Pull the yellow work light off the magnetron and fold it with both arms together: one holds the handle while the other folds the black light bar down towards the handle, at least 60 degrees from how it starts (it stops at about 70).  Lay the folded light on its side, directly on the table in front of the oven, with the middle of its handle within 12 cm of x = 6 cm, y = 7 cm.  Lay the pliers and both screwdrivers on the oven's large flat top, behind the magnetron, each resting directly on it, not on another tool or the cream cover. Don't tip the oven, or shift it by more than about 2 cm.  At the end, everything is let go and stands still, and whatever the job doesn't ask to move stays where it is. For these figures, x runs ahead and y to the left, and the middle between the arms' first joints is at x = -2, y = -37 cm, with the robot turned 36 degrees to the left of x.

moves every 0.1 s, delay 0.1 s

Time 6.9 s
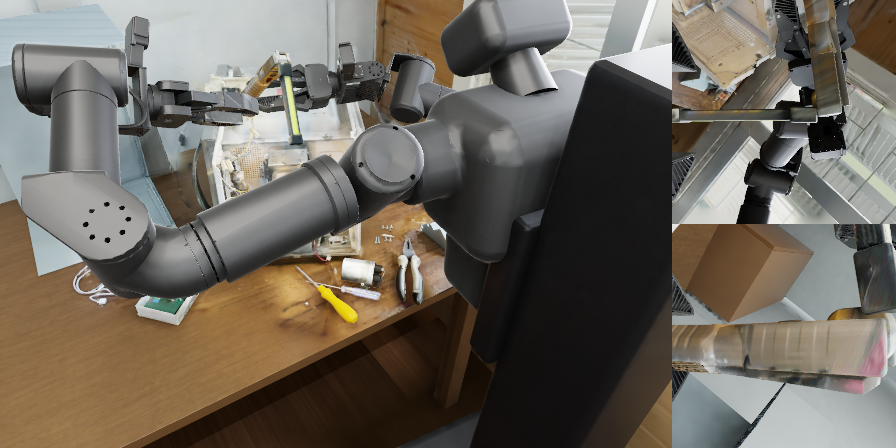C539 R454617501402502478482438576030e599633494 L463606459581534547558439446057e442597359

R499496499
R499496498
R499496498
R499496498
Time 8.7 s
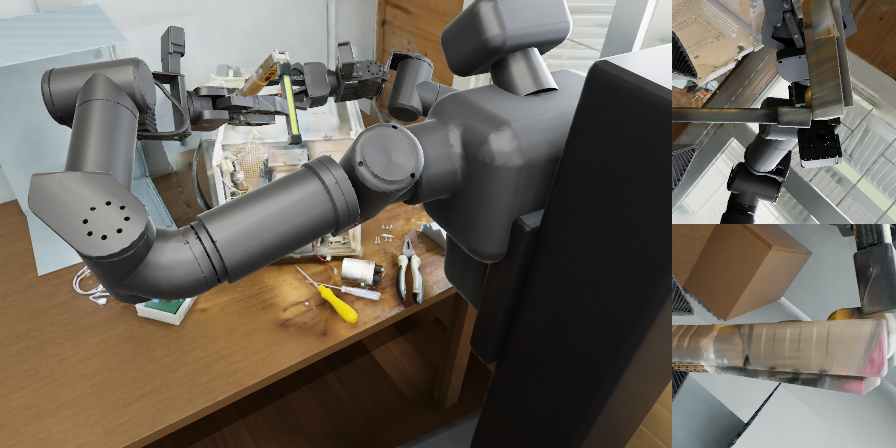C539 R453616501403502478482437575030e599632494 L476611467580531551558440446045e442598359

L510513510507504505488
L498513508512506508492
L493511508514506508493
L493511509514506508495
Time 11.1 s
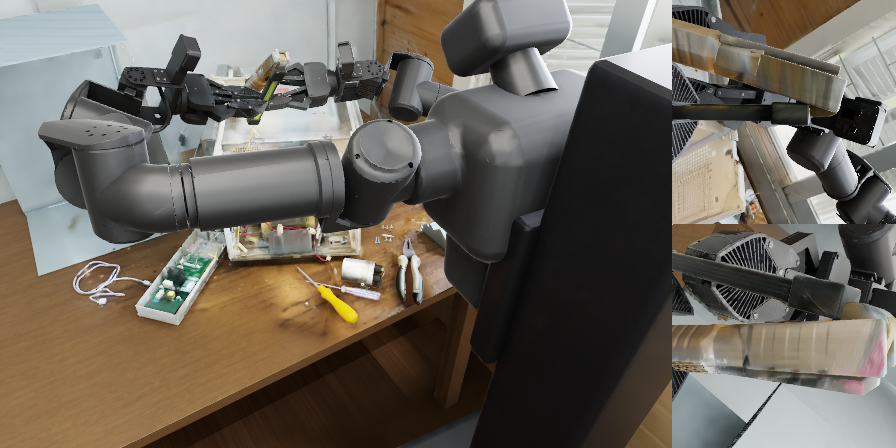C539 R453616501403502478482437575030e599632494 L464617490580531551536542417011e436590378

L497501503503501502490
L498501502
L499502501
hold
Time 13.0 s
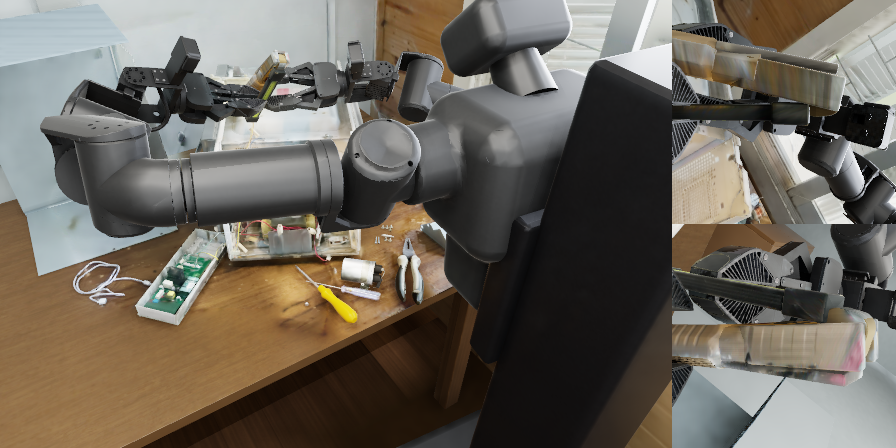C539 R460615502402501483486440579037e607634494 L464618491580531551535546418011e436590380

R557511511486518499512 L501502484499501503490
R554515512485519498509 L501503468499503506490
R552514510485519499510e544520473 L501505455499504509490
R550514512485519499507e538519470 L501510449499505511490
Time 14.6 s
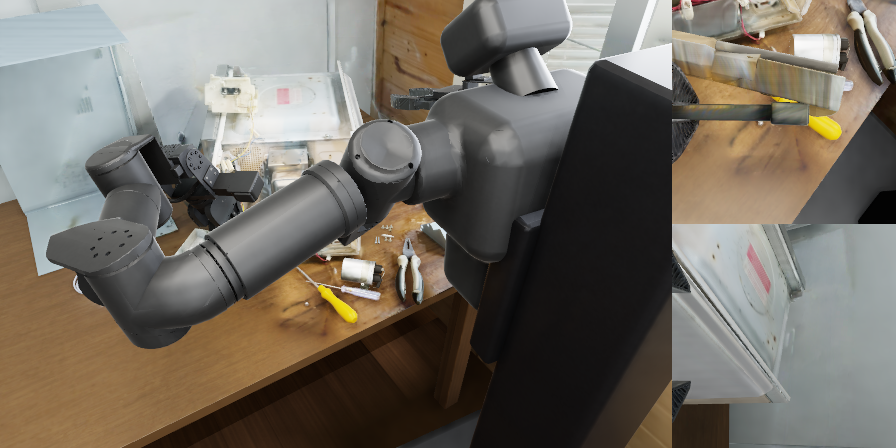C539 R537634531434528570574512566060e645654460 L459674443537591518470529409011e446605352

R531525543492510499500e496504496 L496555498494510520490
R523522538494508499500 L494555498494509520490
R516518530497505498500 L495551497494509517490
R512513524498503499500 L496548496494508515490
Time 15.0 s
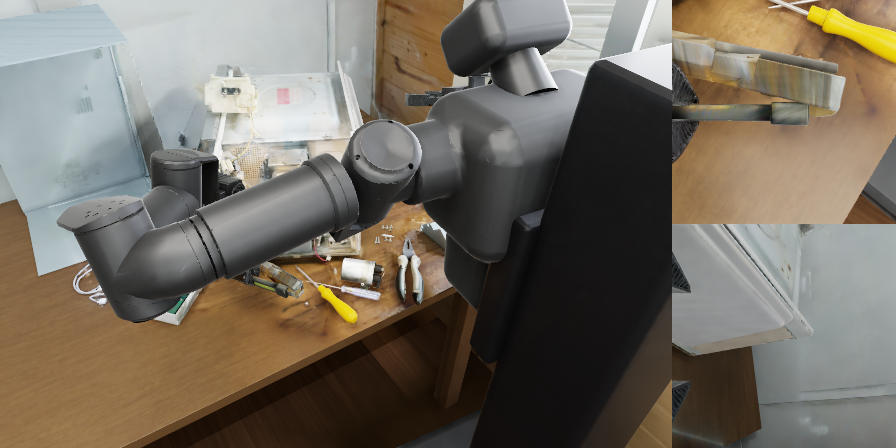C539 R547642546443535574582518555060e644655459 L455696443509599508453512413011e442601361

R508509514 L497539496496505510490
R506505507 L501532494496504506490
R504503503 L500524494497502503490
R504504503 L501517495
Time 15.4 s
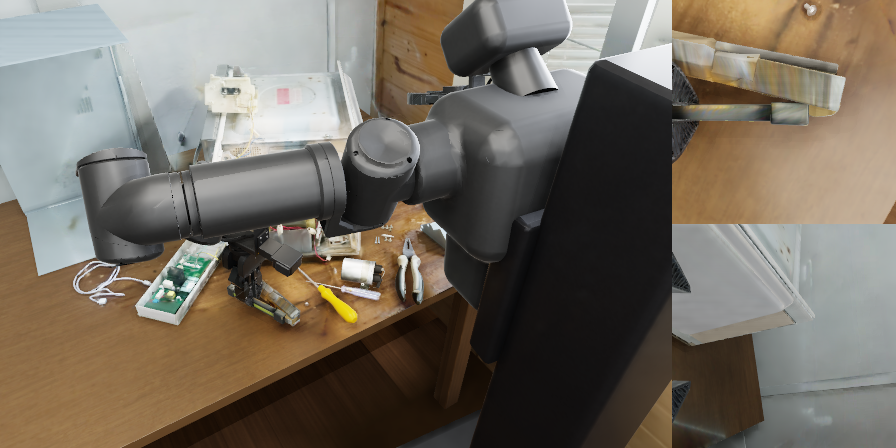C539 R549644550443536574582519554060e645655460 L454710443496600504447501415011e437596374

R504504503 L500510496499500501514
R503504502 L500504498499501501508
R502503502 L501501498500501500506
R502503501 L502501498
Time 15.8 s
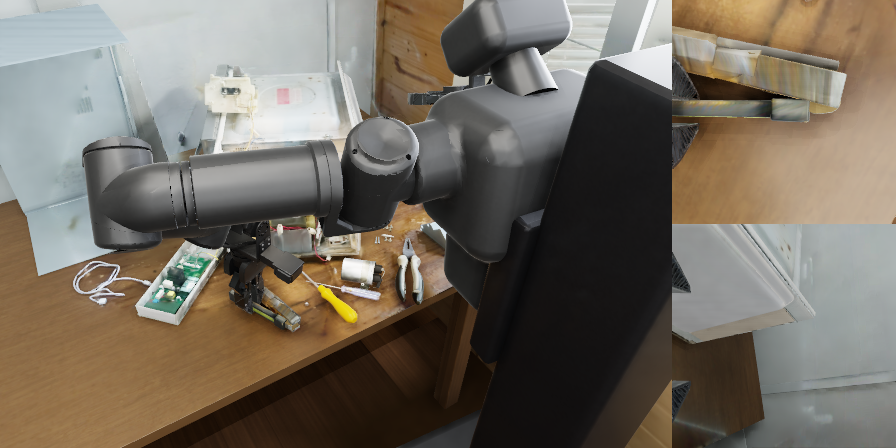C539 R549644550444536575583518553060e645655460 L453714443495600503446500416018e436595378

R501502500 L502501498
L502500498
hold
hold
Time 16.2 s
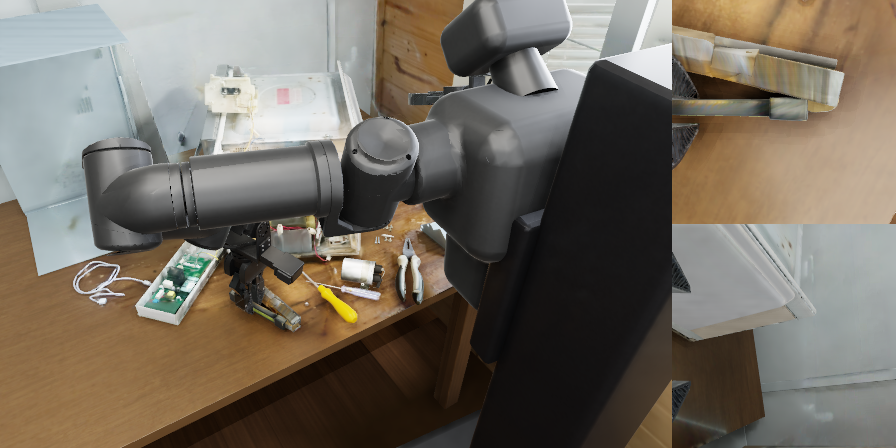C539 R550644551444536575583518553060e645654460 L453714443495600504446500416018e436595378

hold
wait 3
L501487500
L502474500
L511460505501502500500
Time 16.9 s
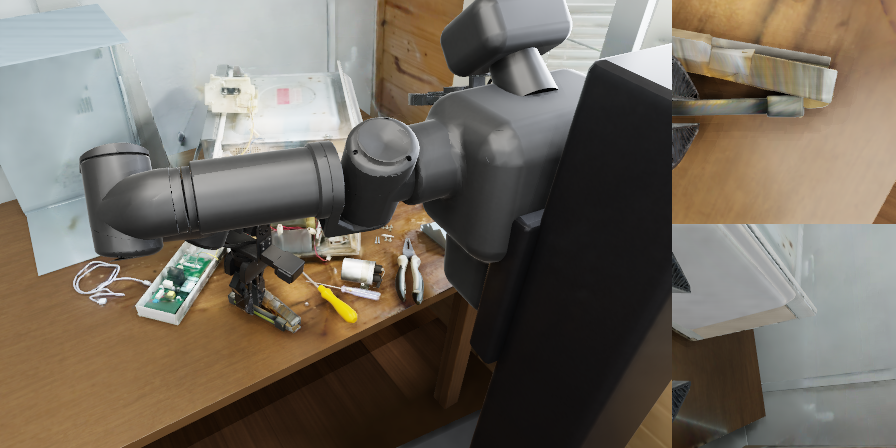C539 R550644551444536575583518553060e645655460 L454711441495600502446499416018e437596375

L520451507501504499500
L535455510502507498511
L542462511502509499511
L550473509500511499515
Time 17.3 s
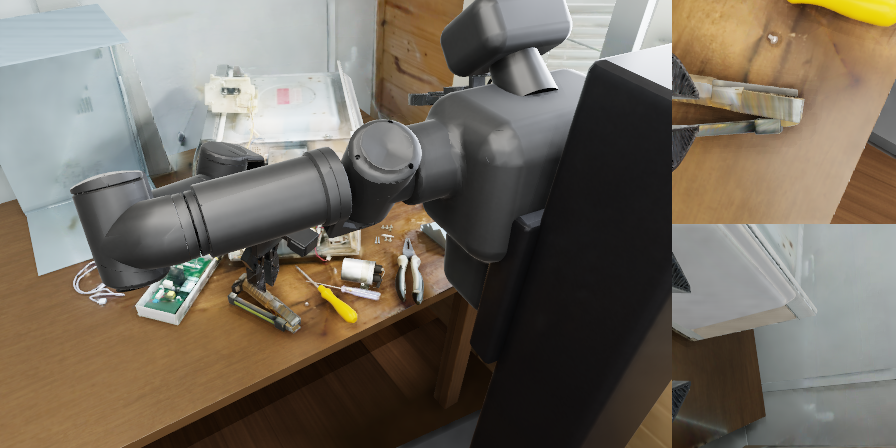C539 R550645551444536575583518553060e645655460 L465694442497600501440499420023e438597369

L553481509500512499510
L554492506499513499511
L554500505499512499507
L545509504499510499505
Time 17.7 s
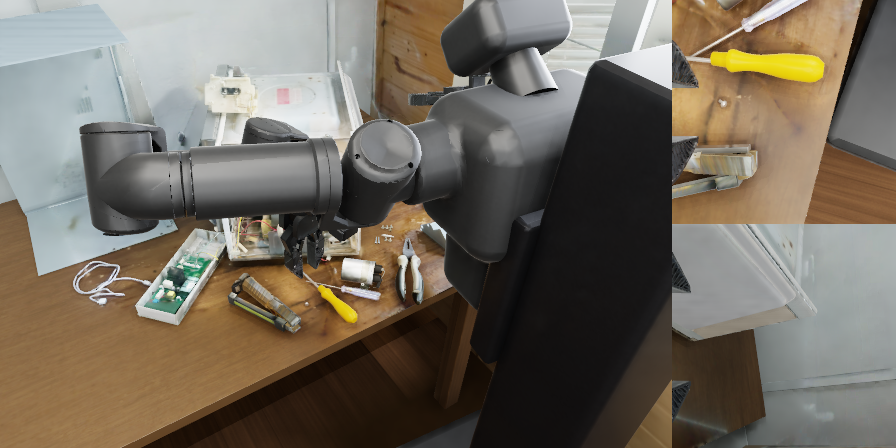C539 R550645551444536575583518553060e645655460 L486688445498600501428500431037e435590384

L537516502499508499500
L523517501499505499500
L515515500499503499500
L506509502
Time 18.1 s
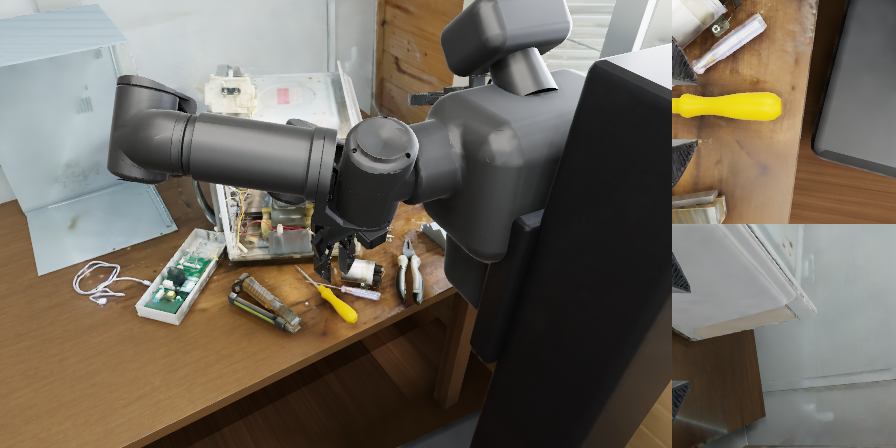C539 R550645551444536575583518553060e645655460 L499693445500600500421500438040e436587403

L502503502
L500500503
L500500503
L500500502
L500500502
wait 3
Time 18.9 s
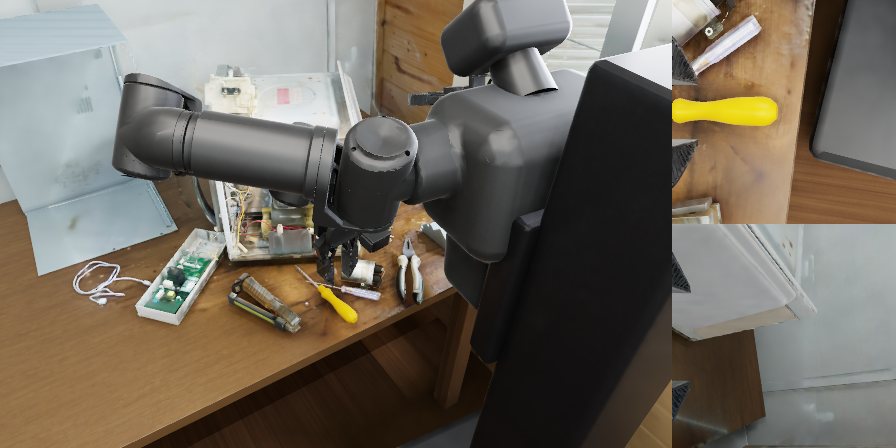C539 R550645551444536575583518553060e645655460 L500695446500600500421500439040e437588406

hold
L503513497
L505526493
L506533488
L505532488498499500500
L503529491
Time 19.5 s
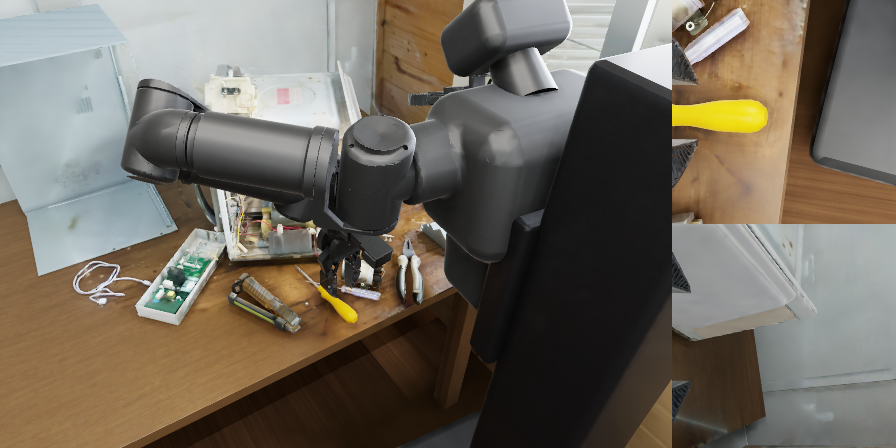C539 R550645551444536575583518553060e645655460 L501704445500600501421501438040e438593411

L501527494
L500523496
L500520496
L500512497500500500460
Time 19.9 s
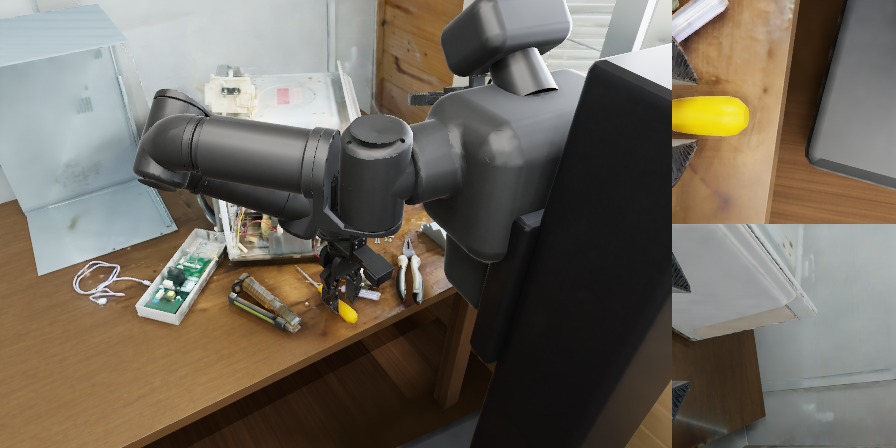C539 R550645551444536575583518553060e645655460 L502714444500600501422500438040e439598415

L499505497500500500460
L499501498499500500470
L499501498499500500475
L499501498499500500475
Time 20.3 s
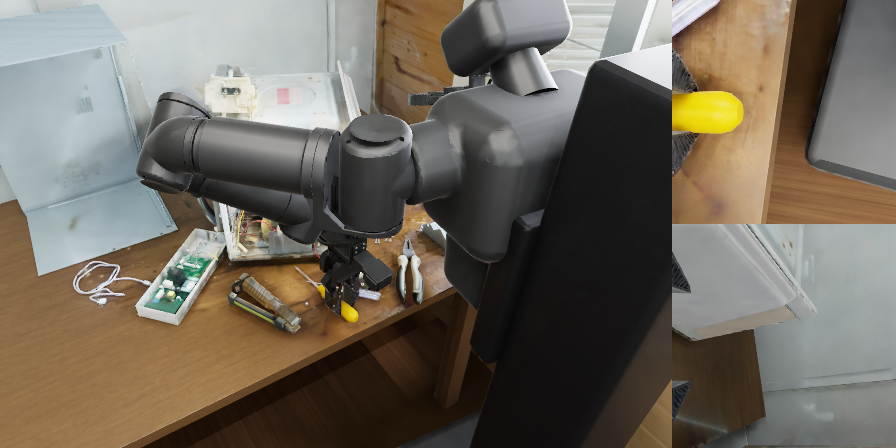C539 R550645551444536575583518553060e645655460 L502716444500600501422500438027e440599416

L499501498500500500475
L500488497
L500475495
L502465495
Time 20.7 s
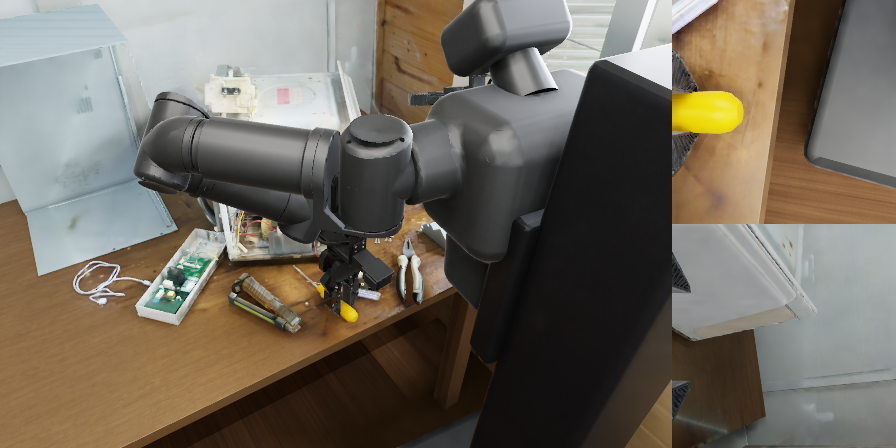C539 R550645551444536575583518553060e645655460 L502713443500600500422500438027e439598414

L501463493
L502470493
L502477494
L501488497
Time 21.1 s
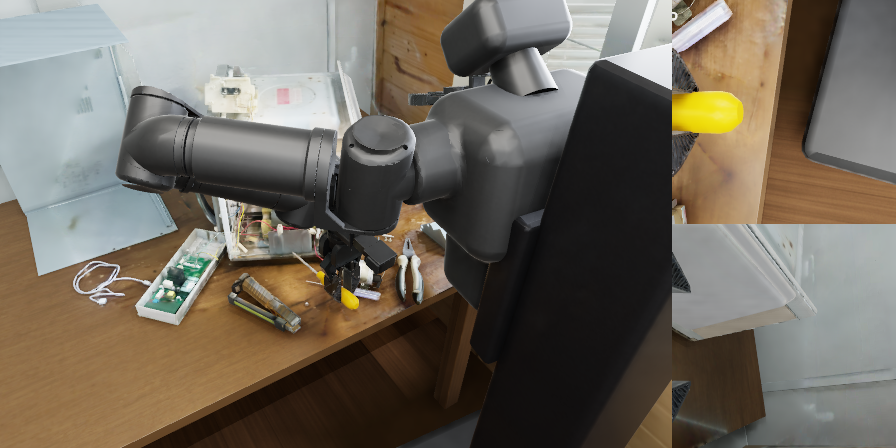C539 R550645551444536575583518553060e645655460 L502701440500600501422500438027e437593406

L501495499
hold
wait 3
L494483498500498500490
L487467497501495499490
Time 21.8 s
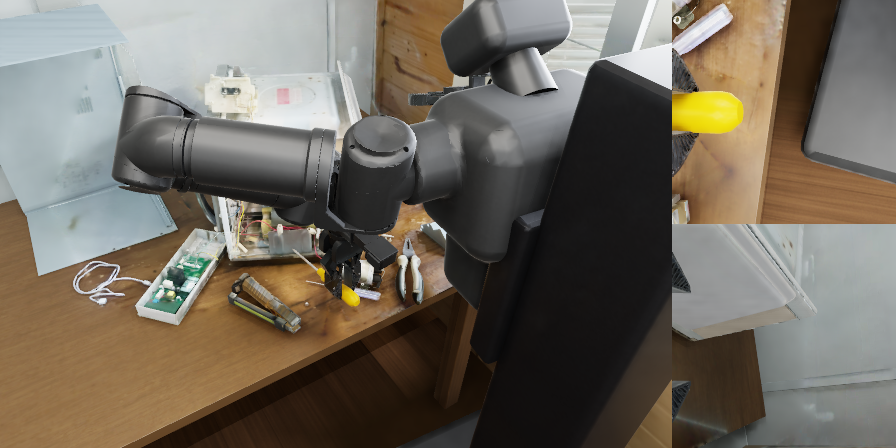C539 R550645551444536575583518553060e645655460 L502698439500600500422500437027e436592401

L484450503504493499490
L483441505505492499490
L487437511506492498490
L489436516506492498490
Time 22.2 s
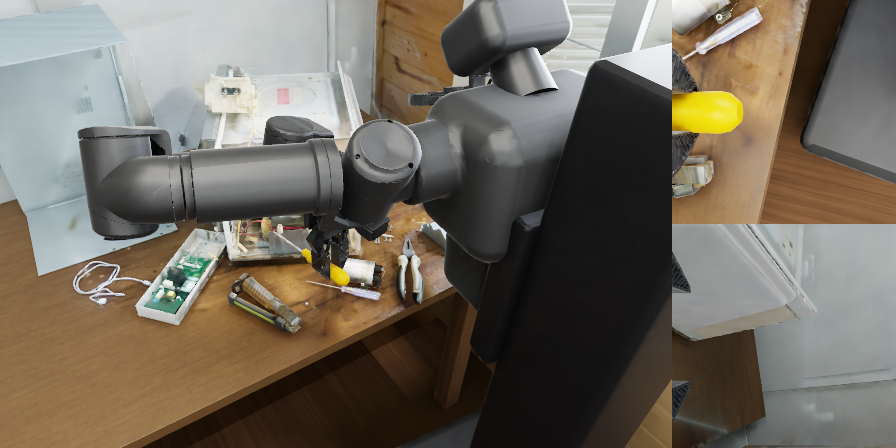C539 R550645551444536575583518553060e645655460 L496678437502600501428502430027e436591379

L491436523506493500490
L494437528506494500490
L497441535506494501490
L499443540506494501490
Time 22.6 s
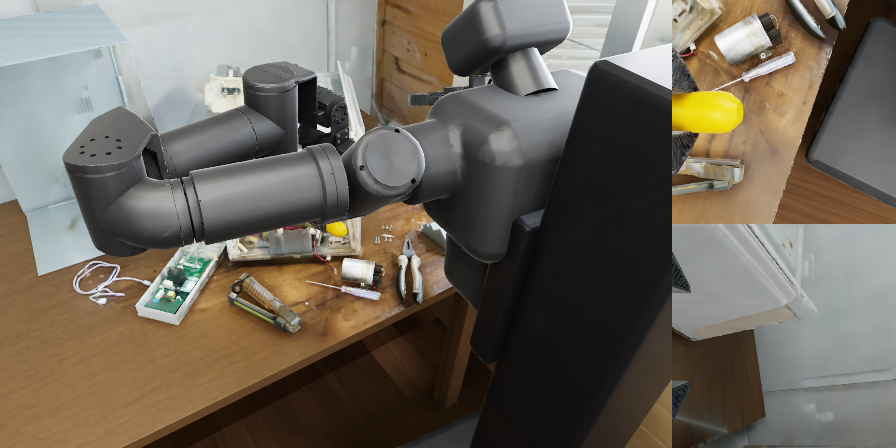C539 R550645551444536575583518553060e645655460 L494654444504600506436507423027e437587374

L503449546505494501490
L506455551504494500490
L507462555504495500490
L508466558504495500490
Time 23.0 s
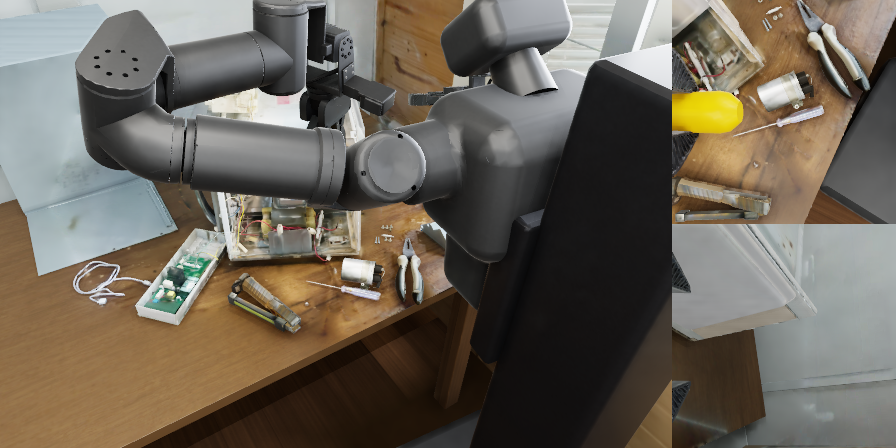C539 R550645551444536575583518553060e645655460 L497635462504599511443511419027e439568389

L509473560503494500490
L509478562503494500490
L508483563503494499490
L507486564503494498490
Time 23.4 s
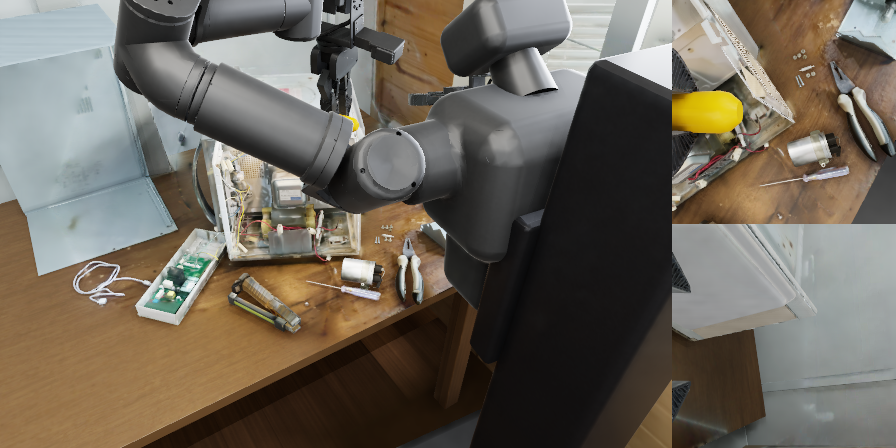C539 R550645551444536575583518553060e645655460 L500624486504599515449515415027e447556407

L505491564503493498490
L505494564503493499490
L502497564503493498490
L500499565503492498490
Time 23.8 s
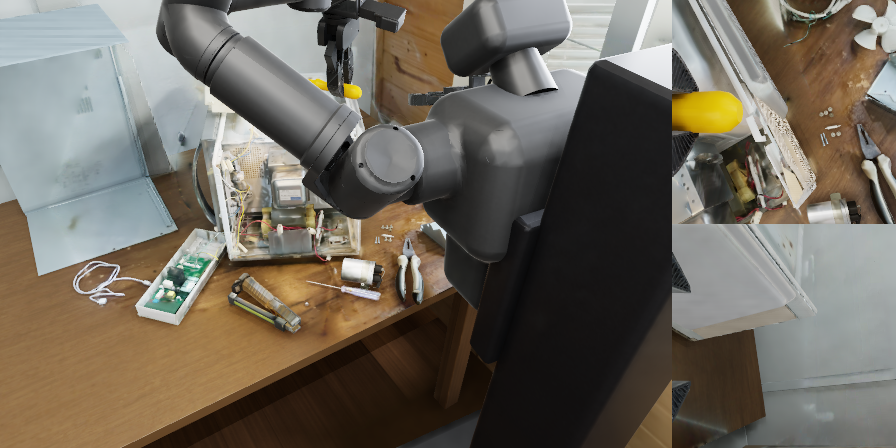C539 R550645551444536575583518553060e645655460 L502621512504598519458519411027e456553425

L496504565503491498490
L496506565504491498490
L490510563504490498490
L488513562504490497490
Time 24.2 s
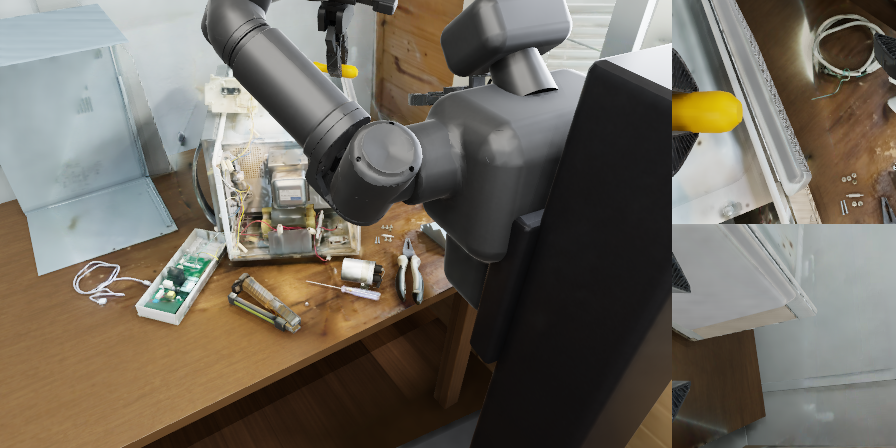C539 R550645551444536575583518553060e645655460 L500622538503597525470524408027e467558442

L482519559505488497490
L478523556505487497490
L475528544504488497490
L474532534504489497490
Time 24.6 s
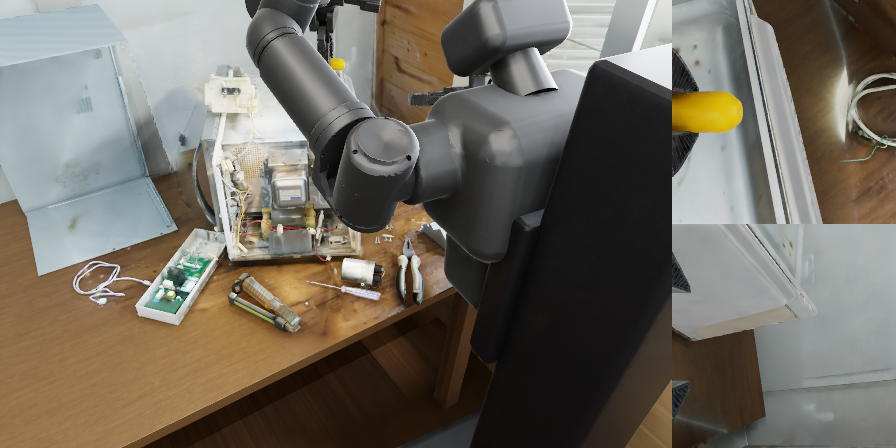C539 R550645551444536575583518553060e645655460 L493629561502595531486531406027e479570455

L479530520503492498490
L485528511502494499490
L492521505501497500490
L496517501
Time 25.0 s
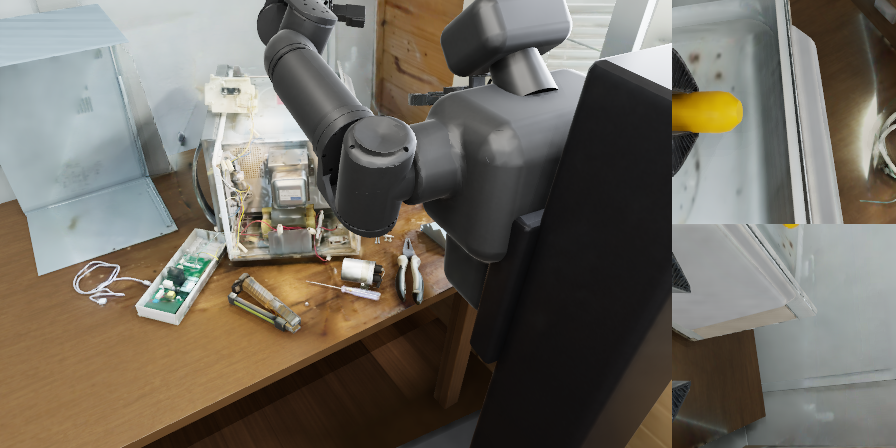C539 R550645551444536575583518553060e645655460 L485640569501593535496536407027e484580460

L499509500500499500514
L499504500500499500509
L499501501500500500507
hold
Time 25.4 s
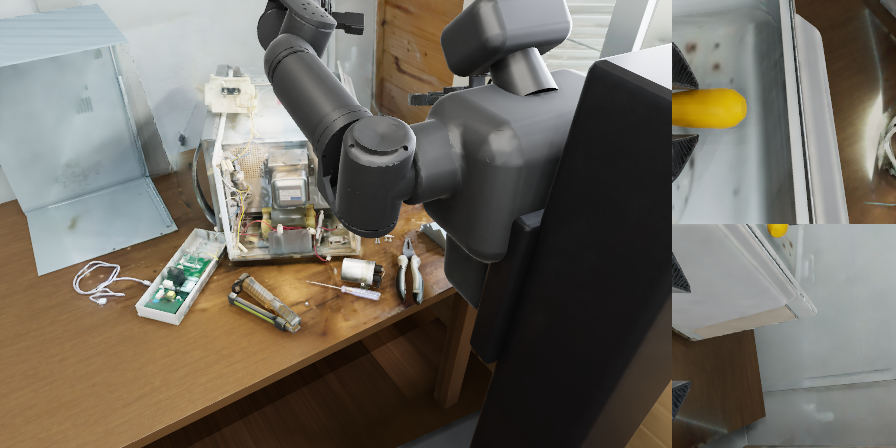C539 R550645551444536575583518553060e645655460 L485643569501593536497536407034e484581460

hold
hold
hold
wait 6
L501488493
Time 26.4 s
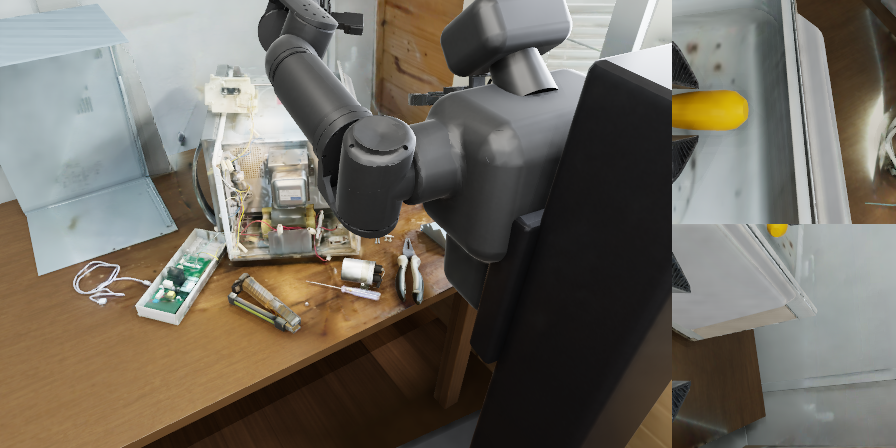C539 R550645551444536575583518553060e645655460 L484643569500593535497535407034e483581460

L501476485
L503468469498502500500
L506468456496504501500
L507477447496505501500
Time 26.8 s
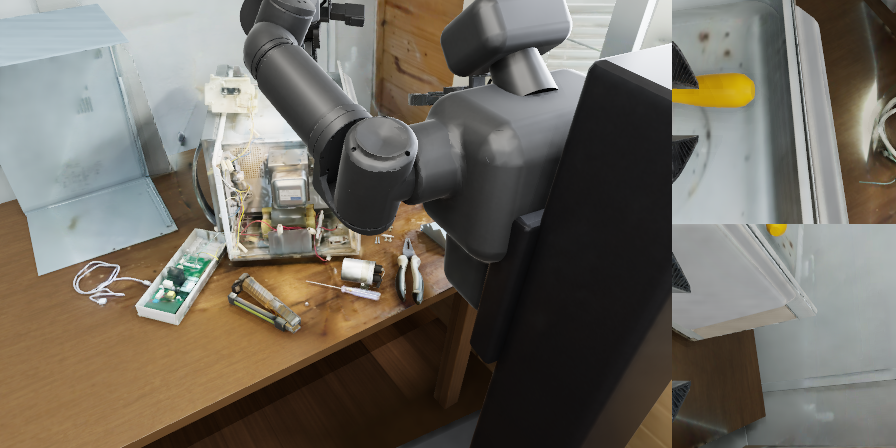C539 R550645551444536575583518553060e645655460 L485636560501595533496533406034e474573453

L507487443496505501500
L506497440495504501500
L507501440494504501500
L506506440494505501500
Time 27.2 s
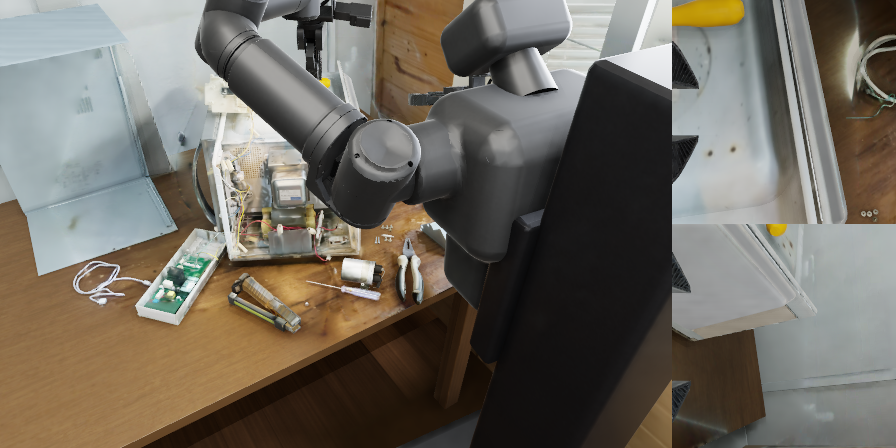C539 R550645551444536575583518553060e645655460 L488632537502597526490526404034e461563439

L505509441495505501500e475497466
L505512441495504501500e477501466
L507514442496504501500
L506516442496504501500
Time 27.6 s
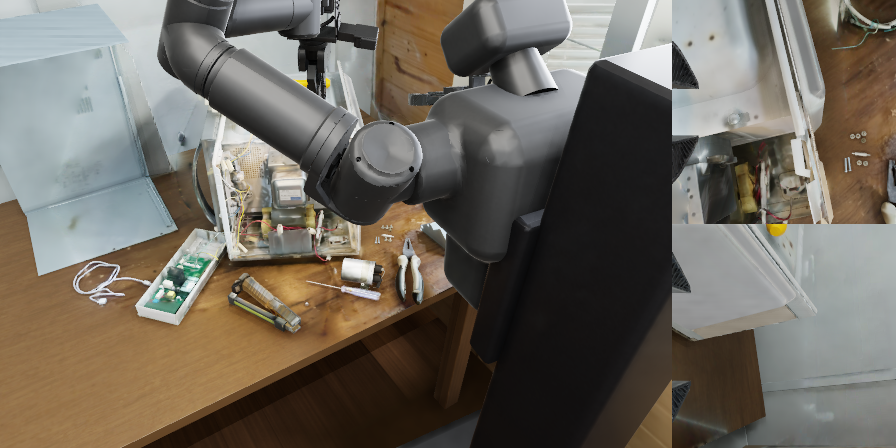C539 R550645551444536575583518553060e645655460 L490636513502598518484518403034e451561426

L505520443496503501500
L506523445496503501500
L507525445496504501500
L507528447496503501500
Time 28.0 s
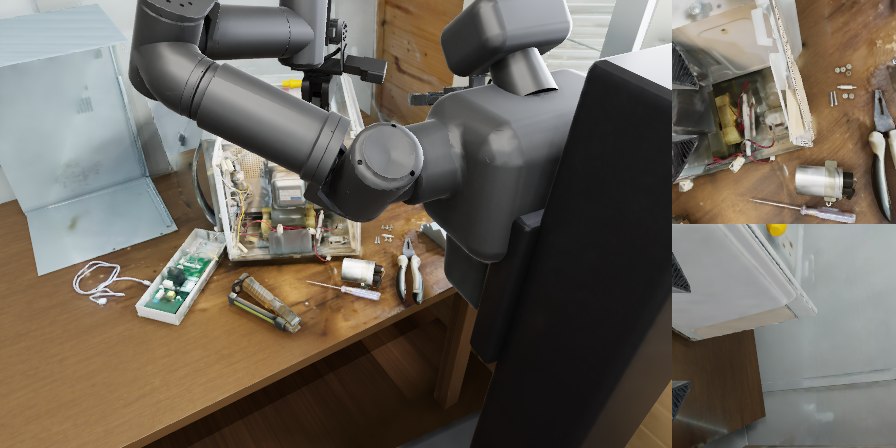C539 R550645551444536575583518553060e645655460 L492644490501599513479512403034e445563414

L508531449496503500500
L510536452496503500500
L511540454496503501500
L513545459495503501500
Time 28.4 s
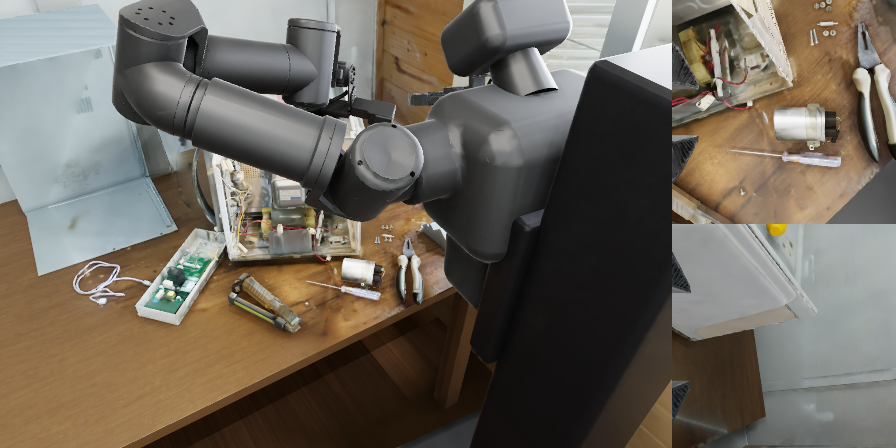C539 R550645551444536575583518553060e645655460 L496657471500600508474508404034e441567408

L515549463495503500500
L517553471496502500500
L518555476496502500500
L517550485496502500500
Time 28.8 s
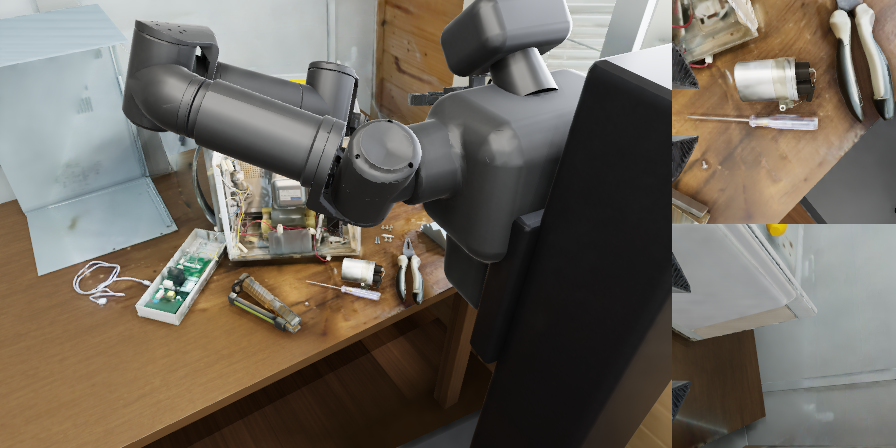C539 R550645551444536575583518553060e645655460 L501677459500600504471504404034e442574416

L516545491496502500500
L512535498
L510527500
L505514501
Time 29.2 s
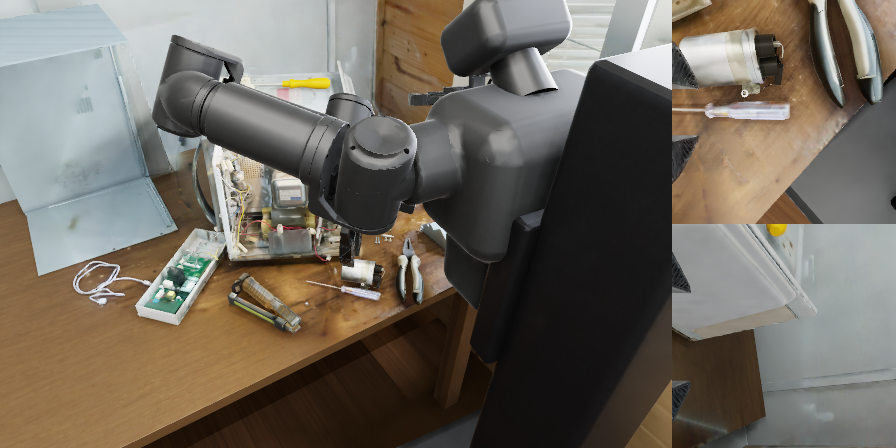C539 R550645551444536575583518553060e645655460 L507693457500600501469501405034e446584428

L502505500
hold
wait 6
L497512500
L495524500499501500500
